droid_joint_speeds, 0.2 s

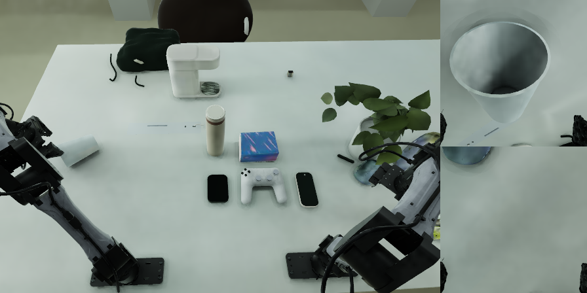R joints -50 70 64 -71 0 -3, 150 -462 159, 14 -18 -97, -75 -66 1, 94. L joints 44 135 131 -85 25 -82, 378 552 114, 30 -29 -91, 81 59 7, 93. Camera -118 35 826, 55 -3 -83, -4 -100 2

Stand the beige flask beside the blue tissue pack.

[-0.02, 0.00, 0.00, 0.00, 0.00, -0.02, 0.00, -0.10, 0.10, -0.26, 0.25, -0.04, -0.18, 0.00]
